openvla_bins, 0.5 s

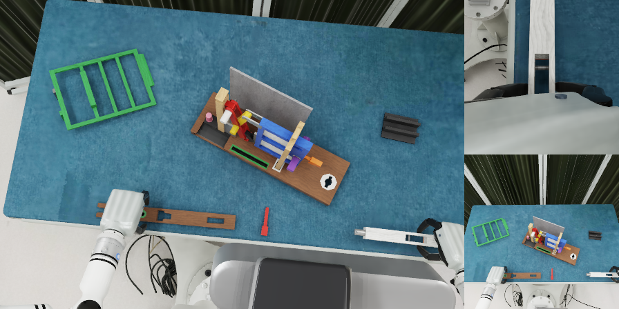R 456 207 1053, -52 12 84, 11 -97 20, 27, tips -9 77 132, -8 127 138, -15 90 84, -33 89 79, -52 94 76. L -216 148 1069, 24 24 94, 8 -97 23, 45, tips -7 60 137, -6 126 144, 6 84 87, 23 85 82, 42 91 79. Camera 1118, 0 -21 -98

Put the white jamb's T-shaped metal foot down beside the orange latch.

128 128 128 128 128 128 0 128 128 128 128 128 128 128 128 128 128 128 128 128 128 128 126 128 131 132 124 130 131 128 128 128 128 128 128 128 128 128 128 128 128 128 128 128
